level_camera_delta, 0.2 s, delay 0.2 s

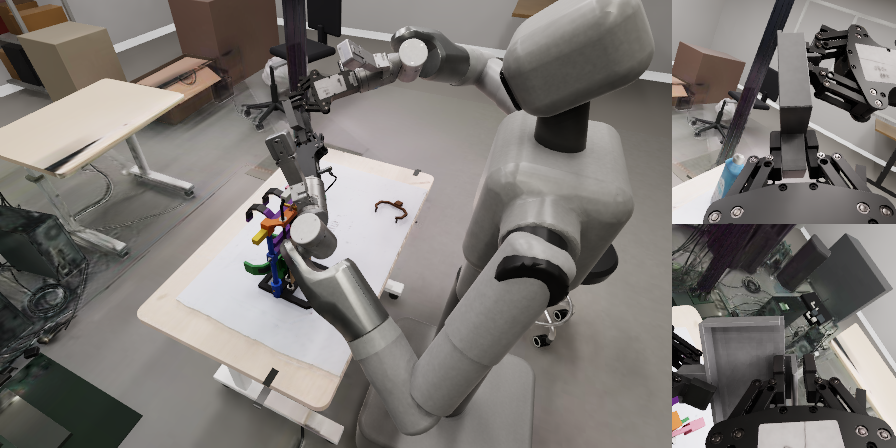R -84 345 746, -95 23 -21, -31 -66 68, 14. L -68 405 702, -13 -26 96, 91 -41 1, 18. Camera 844, 0 69 72, 100 0 0

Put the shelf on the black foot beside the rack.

R525494505500500500501 L500500500500500500482
